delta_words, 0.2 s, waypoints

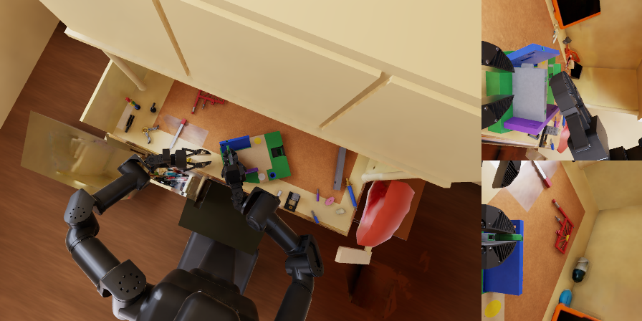R -45 992 149, -21 50 84, 97 -1 24, 9. L -137 1043 131, 98 17 8, 9 -6 -99, 29. Camera 1126, 0 99 12, 100 0 0

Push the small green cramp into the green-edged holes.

R up 2 away 1 tipaway 0 close 9 L right 2 down 1 away 10 tipnear 3 ccw 1 tipleft 1 open 1
